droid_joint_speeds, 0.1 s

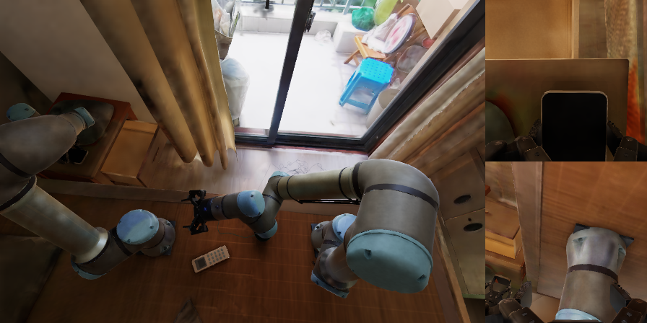R joints 152 -82 137 -196 -72 -31, 55 219 530, 4 79 -62, -97 -12 -22, 88. L joints 127 -70 110 -131 -90 -43, 353 792 404, 0 0 -100, -99 16 0, 72. Camera -163 21 1349, 47 -1 -88, 1 -100 2

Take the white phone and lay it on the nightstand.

[0.01, -0.39, 0.46, 0.86, 0.15, -0.48, 0.00, 0.00, 0.00, 0.00, 0.00, 0.00, 0.00, 0.65]
